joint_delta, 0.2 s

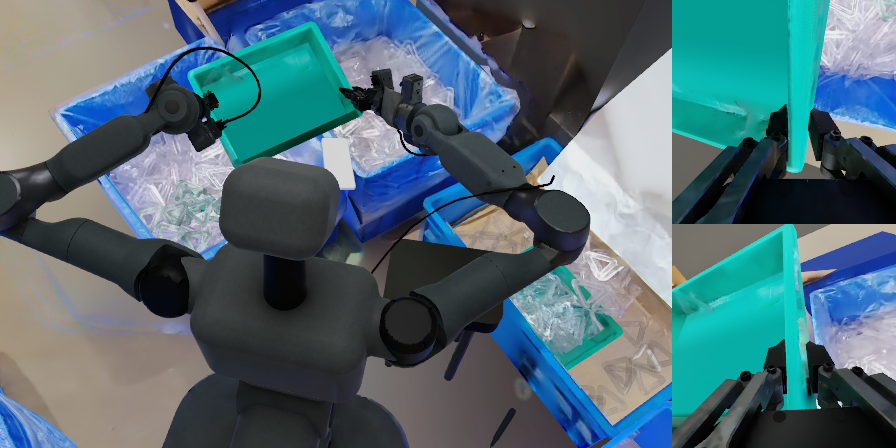R joints -148 -46 112 93 109 -15 -4, 642 44 622, 52 79 -32, 73 -61 -30, 17. L joints 99 12 -87 -125 19 -1 75, 497 343 636, 69 13 -71, -52 77 -36, 17. Camera -434 -190 1720, 53 13 -84, 23 -97 0

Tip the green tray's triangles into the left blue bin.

R500554495546502498513483 L509530499485481525500483
